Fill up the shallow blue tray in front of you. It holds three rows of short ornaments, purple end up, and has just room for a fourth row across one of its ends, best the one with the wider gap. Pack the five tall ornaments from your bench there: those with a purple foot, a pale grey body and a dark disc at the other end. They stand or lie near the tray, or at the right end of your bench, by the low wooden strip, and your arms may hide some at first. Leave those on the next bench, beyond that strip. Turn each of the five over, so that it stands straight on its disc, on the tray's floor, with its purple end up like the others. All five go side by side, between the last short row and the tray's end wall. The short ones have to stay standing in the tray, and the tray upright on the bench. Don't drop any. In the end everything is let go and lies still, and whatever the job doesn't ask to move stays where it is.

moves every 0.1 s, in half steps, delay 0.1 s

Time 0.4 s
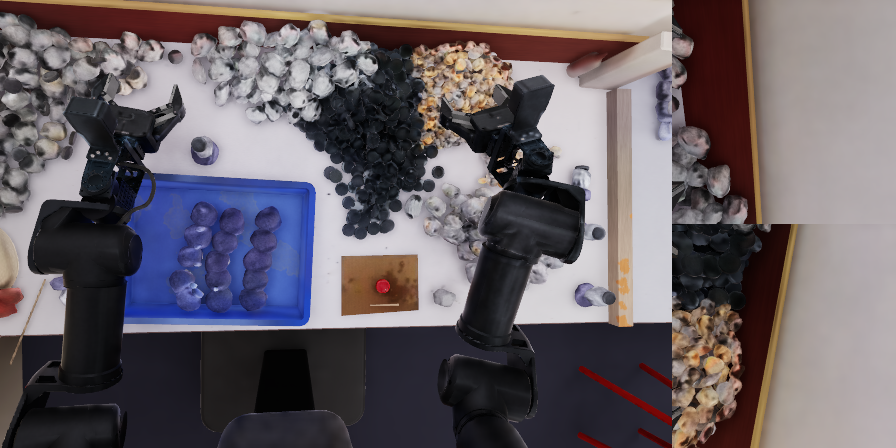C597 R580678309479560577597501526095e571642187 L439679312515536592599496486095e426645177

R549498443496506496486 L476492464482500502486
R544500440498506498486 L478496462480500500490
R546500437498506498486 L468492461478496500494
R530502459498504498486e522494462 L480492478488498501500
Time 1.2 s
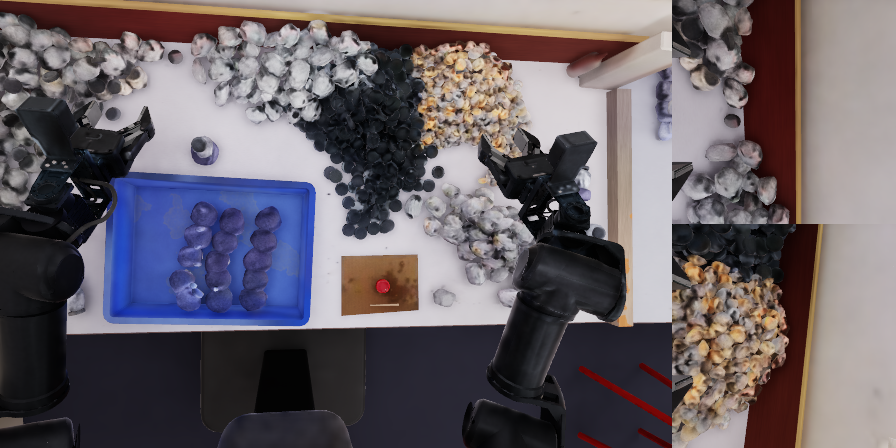C597 R597677289486563577598501518063e580641169 L430678297512561579599492491077e413641174

R530504459498504500500 L480494480488498499500
R535500450498504500500e518488456 L479500468480498500500
R548502439496506500500e519484448 L469494467480496500500
R534502459 L480490482490498499500
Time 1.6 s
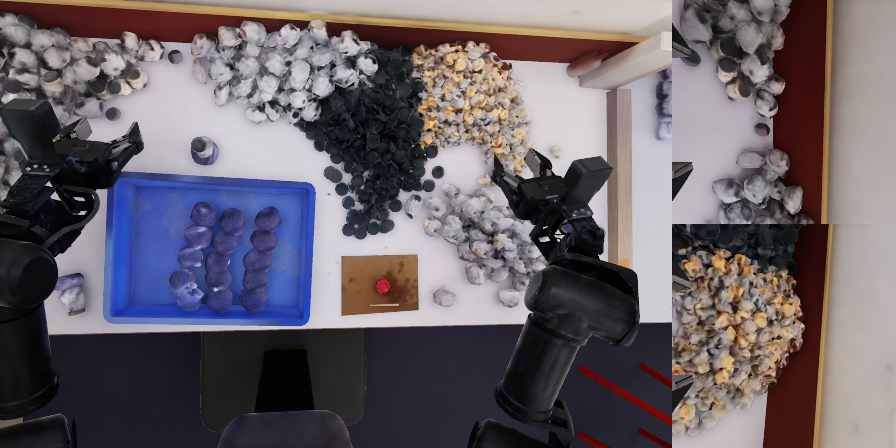C597 R603677279487563576599502515063e581639161 L426679290512571570599490493077e412641175

R530502459498504498500 L480492482488498499500
R535500448498506500500 L477498468480498500500e486492517
R546502437498508500500 L469492469480496500500e484492520
R530502459e511486465 L474496482488496501500
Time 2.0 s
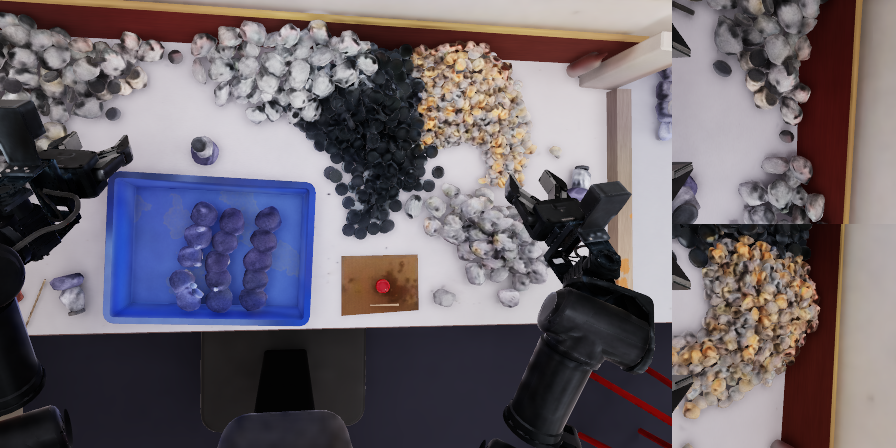C597 R611677270490565576599502511063e583637154 L422678284511579560599489496077e411640178

R530504459498504498500e513484467 L478496482490496499500
R539502448496504498500 L479500468482498498500
R546502437496506498500 L471496467478496498500e443470515
R530500459 L470498481486496501500
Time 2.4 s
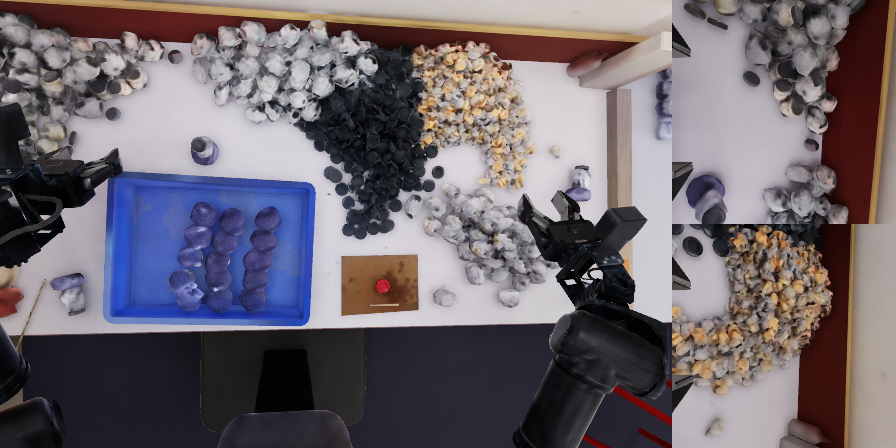C597 R618677261493566575600501508063e584634147 L419678277512586550599487499077e408638180

R528502459498504500500 L468502477486496501500
R535500450498506500500 L477500466480498500500e448468507
R548502437496508500500 L464502463476496502500e445462509
R528502459e509480471 L476504478486498501500
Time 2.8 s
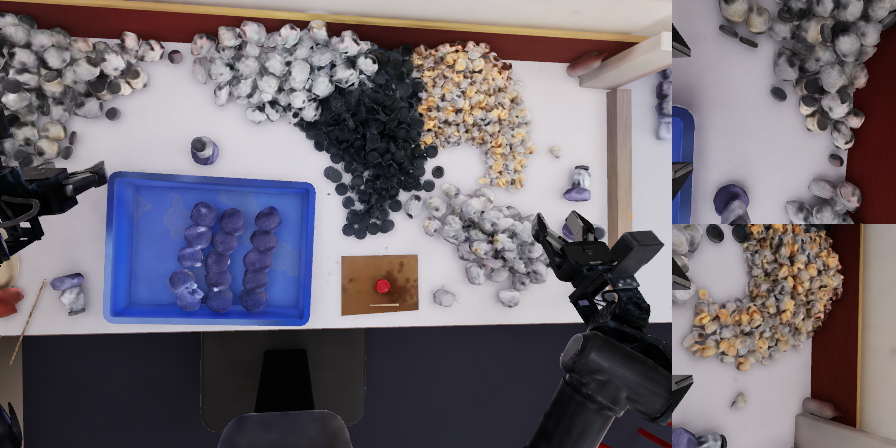C597 R625677252496567574600501505063e584632141 L413678271511591539599487502077e398632182

R530502459498504498500e509478471 L478504476486498499500
R539502446498504498500 L476502464480498500500e448456501
R548504435496508500500 L468504463476496500500e432438498
R532504457496506500500 L475506470482498504500
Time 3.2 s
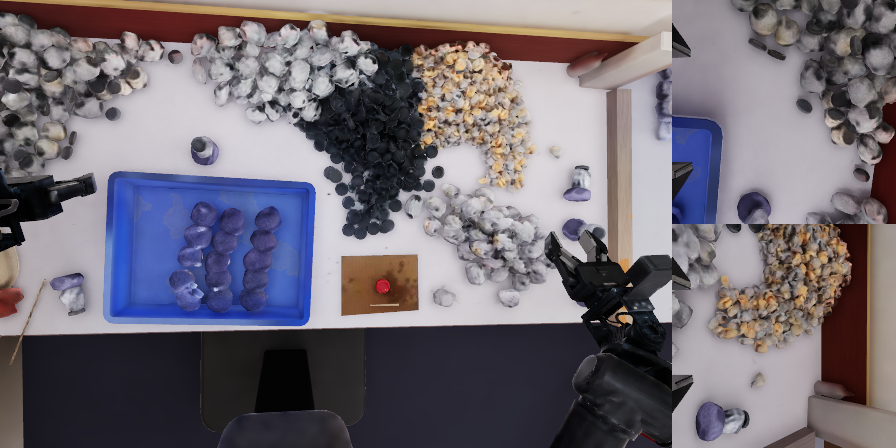C597 R631677242498568574600501502063e584628135 L409677266511595528599486506077e390626183

R530502459498504500500 L477508470484500502500
R537500450498506500500 L478504464480498500500
R548502435496508498500e505472467 L468502461476496502500e446430505
R528502459e508476475 L480502476486498501500e456438504
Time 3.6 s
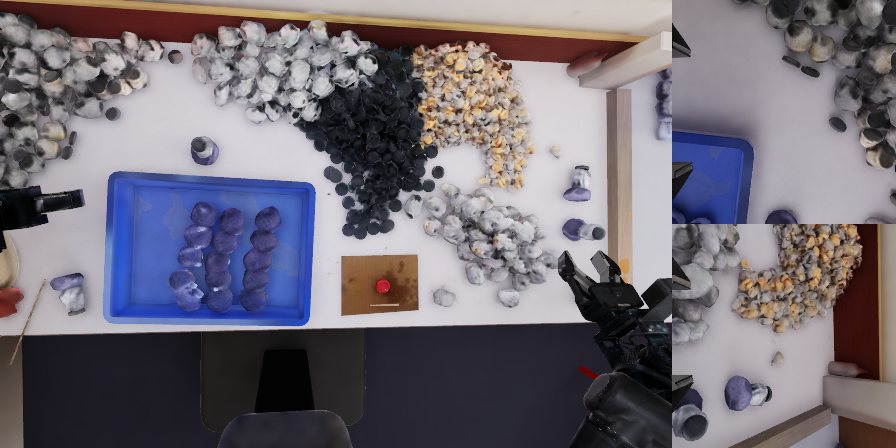C597 R638677233501569573600501498063e584626131 L405678258511598514599487509077e382618183

R532504455496504498500 L471502473486500503500
R537500448498506500500 L476504462480500500500
R548500437496508500500 L468506461476498500500
R530502459 L480504478486498501500e481462514
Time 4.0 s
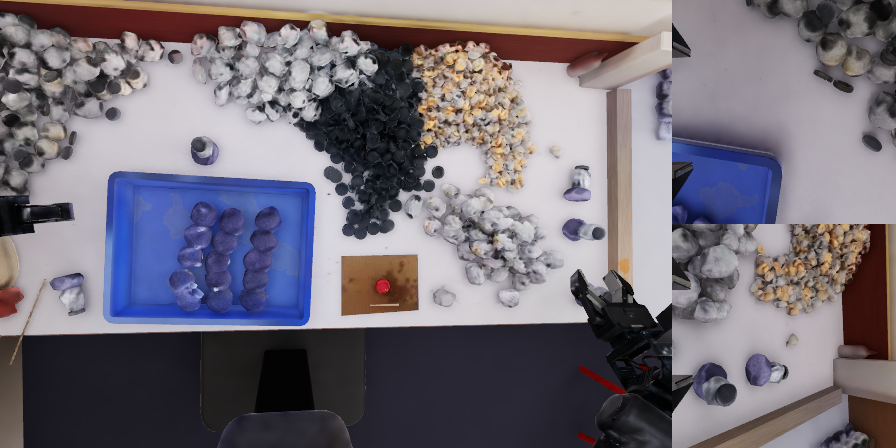C597 R646677224503570571600501495063e585622127 L400679252512599502599488512077e376608185

R530504461498504498500 L480508478486498501500e485466513
R537504450498506500500 L472514464480498502500
R546506435496508500500e508476481 L470520459476496500500
R528504459e508478483 L482512476486498499500
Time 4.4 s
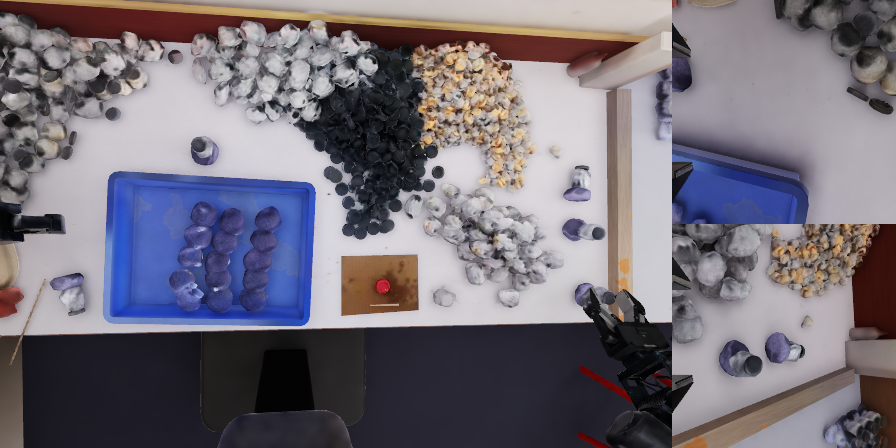C597 R652678214505571570600501491063e585619124 L396681245512599489598490515077e374603188

R530512459498504498500 L480514480486498501500
R538518452498506498500 L475522468480498500500e502490524
R542524440496508500500 L474528462478498498500e505492530
R527514463 L478514478486498501500
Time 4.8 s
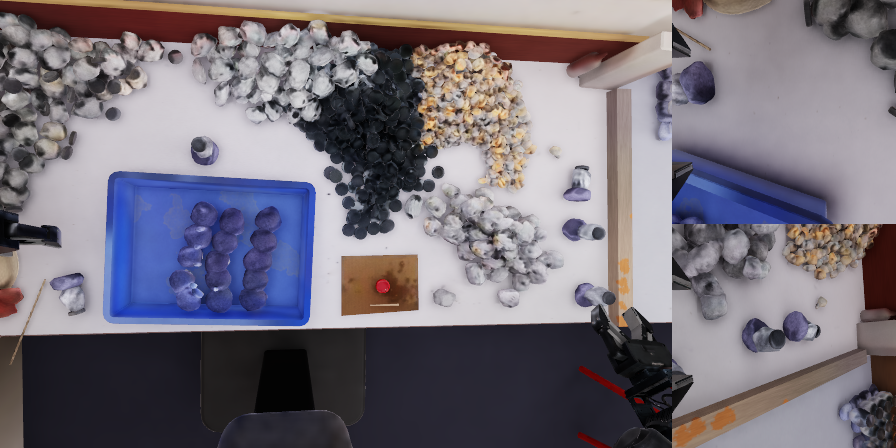C597 R659680205508572569599501487063e586617123 L392685238513596476598491517077e375603191

R523514470 L484512483488498501500
R525516469500502500500 L488514479488498499500
R525518467498506500500 L488516479488498499500
R520512476 L489512485490498499500
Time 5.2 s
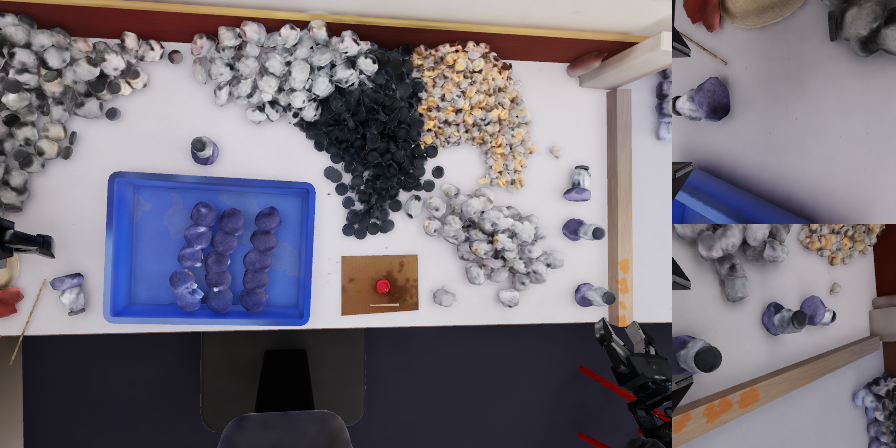C597 R664684198510573568599501485063e587616123 L388688233513593467598493519077e376603195

R516508482e510492499 L493510489492498499500e502492520
R515506487e510492499 L493506493494498501500e500486516
R511508487498502500500 L487502493494500503500
R507508487 L491504495
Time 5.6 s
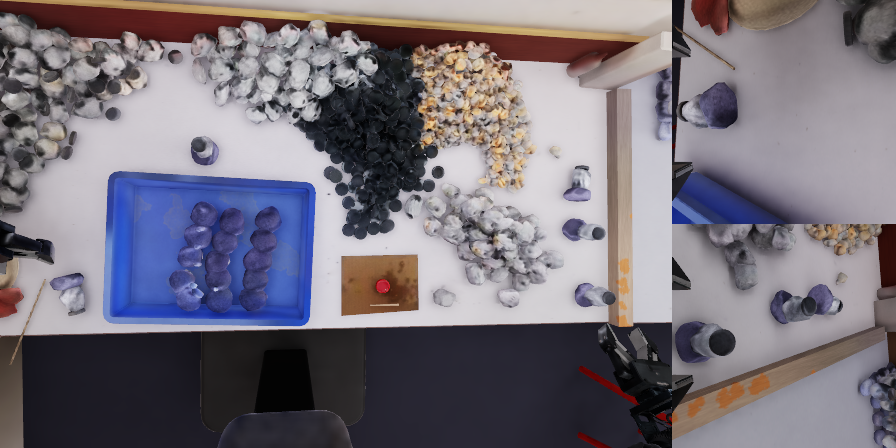C597 R667685195511573568599500484063e589616123 L387690231514591462598494520077e377603197

R507508489 L495506494496500500500
R507506491 L495504494
R507506491500502500500 L497504494496500498500e501490514
R506504495 L498504496e499486514
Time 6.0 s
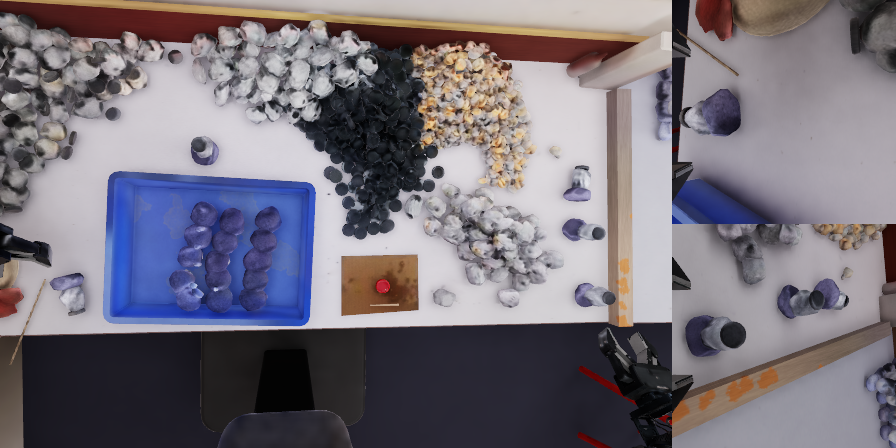C597 R669687192511573567599501483063e589615123 L385691229513590459598495521077e377603199

L492498501
L494498503
hold
hold
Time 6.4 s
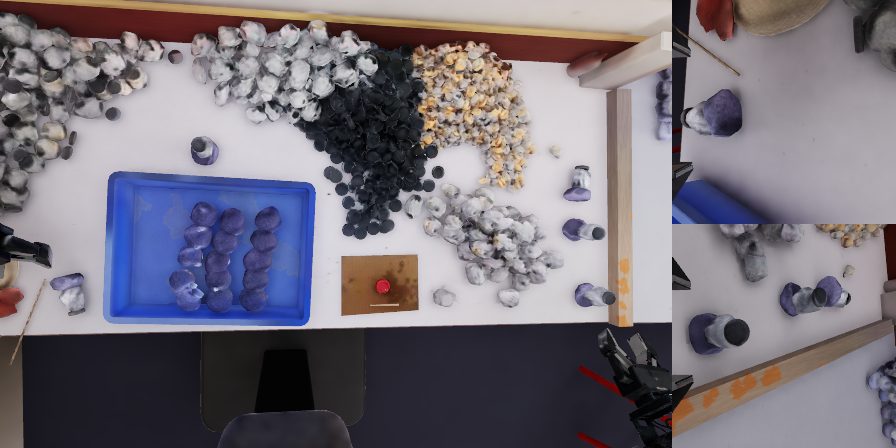C597 R669687191512573567598501482063e589616124 L385691229514590458598494521077e377602200

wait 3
R501508508 L504510496498498502495
R502516516 L507522491496498502495
R503532534 L514544479492498503500
R504546546 L517560470490496505500
R501532536 L514542477494496503500e509508507
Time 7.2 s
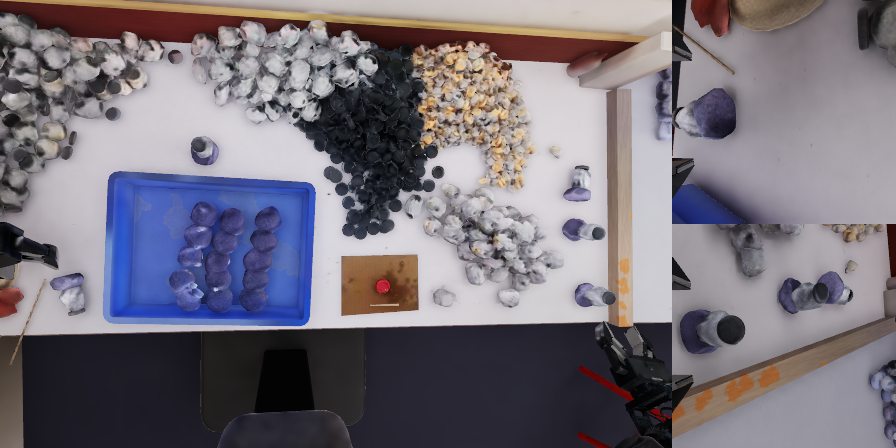C597 R670692195512573567598500482063e591618127 L386697227513589456597498523072e379604201

R501526530 L510536479496498500500e505502506
R505530530 L498536480
R501532534 L506538479496500502500
R500522526 L508530483
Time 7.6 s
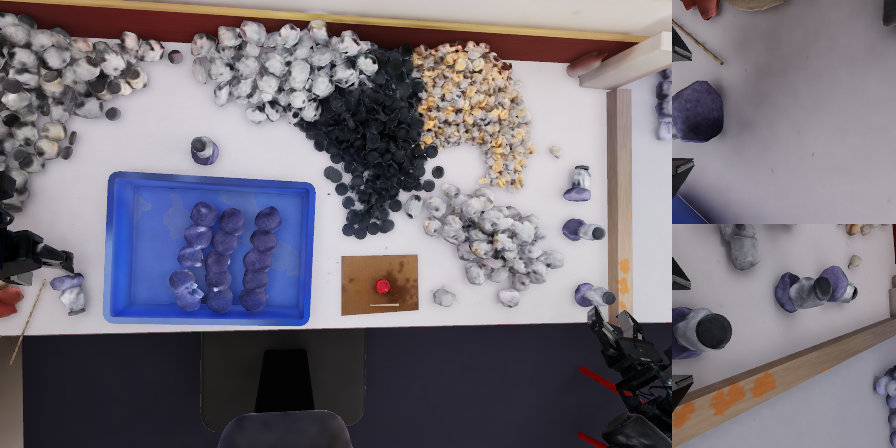C597 R671698202512573567598500482063e593621133 L388705223512588454597499524072e381606202

R502518520 L507524485
R502516516 L503522486
R501514514 L503518488e500496504
R501512512 L505516491e499494506
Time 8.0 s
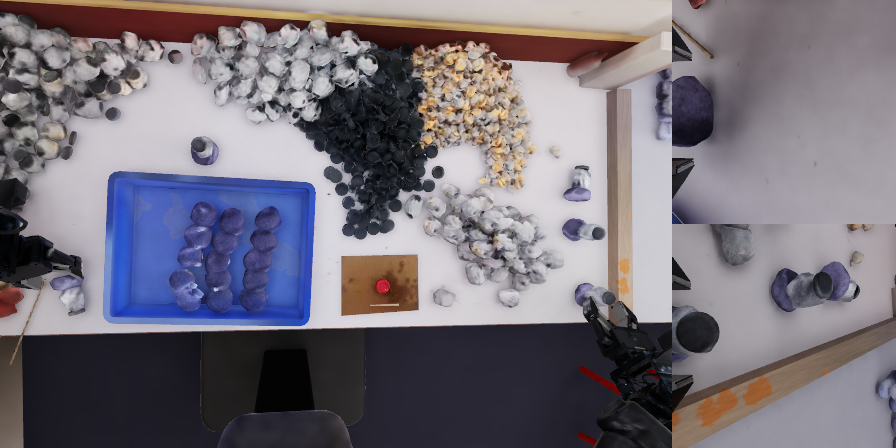C597 R672702205512573567598500482063e595623137 L389710220512587453597500524072e382609202

R501512512 L499512492
R501510510 L497508494
R501508510 L501510494
R501510510 L503514492
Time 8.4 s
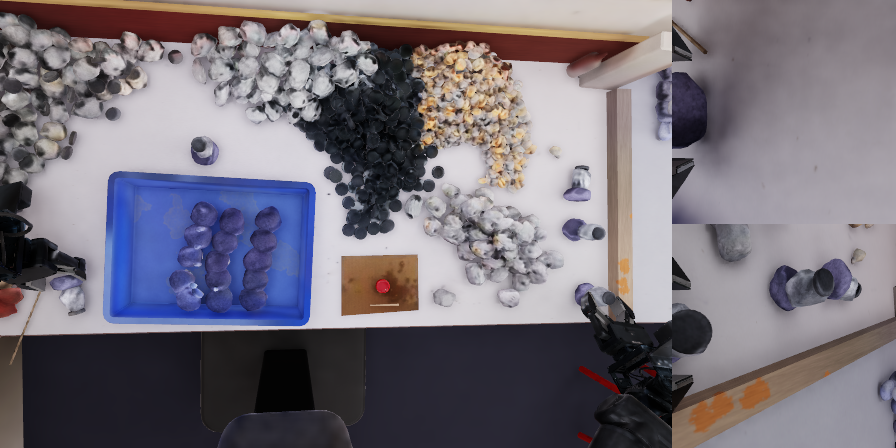C597 R672704207512573567598501482063e596624140 L389712219512587453597500524072e382608203

R499508506 L503510492
R498504502 L501504494
L500502496
L500502496
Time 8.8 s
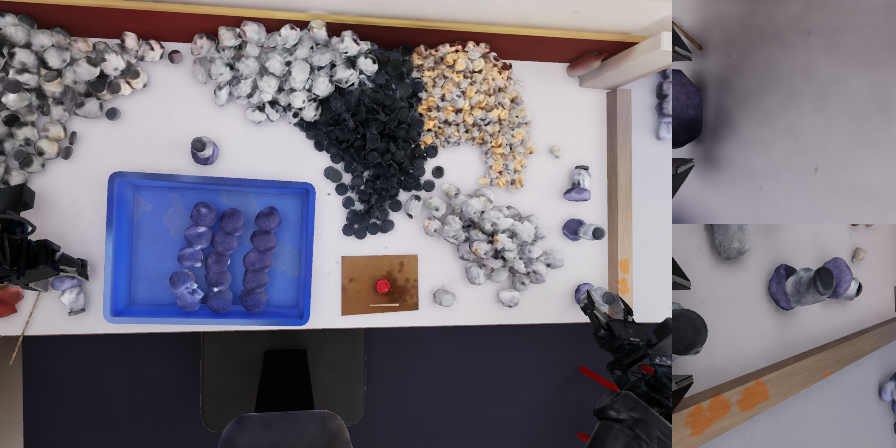C597 R672705208512573567598501482063e596624141 L390714218512587453597500524072e383609203

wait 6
R500500500498500500493 L500502498500500500493
R500500500498500500493 L500506496500500500493
R500498500500498500486 L500504498500500500486
R500500500500500500486 L502502500500500500486
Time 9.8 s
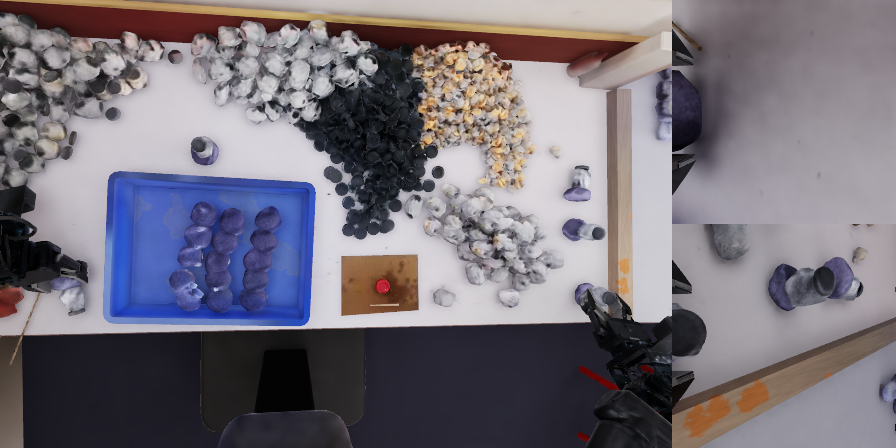C597 R672705208512573567598500483056e596624141 L390714218512587453597500524064e383609203

R500500498500500500486 L502502500500500500486
R500500500500500500486 L502502500500500500486
R500500500500500500486 L502500500500500500493
R500500500500500500486 L500500500500500500493
